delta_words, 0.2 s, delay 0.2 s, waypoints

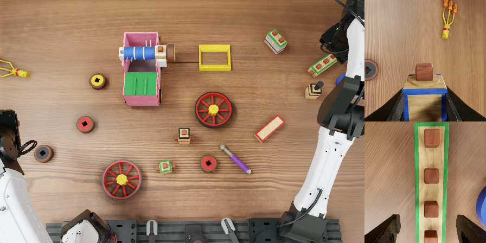R 469 844 508, 22 96 16, 57 1 -82, 53. L -411 669 217, -40 75 52, 0 -57 82, 31. Camera 905, -1 95 32, 100 1 0

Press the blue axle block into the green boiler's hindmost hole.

R right 4 down 30 tipnear 1 ccw 1 open 1 L right 1 away 1 tipaway 0 close 31
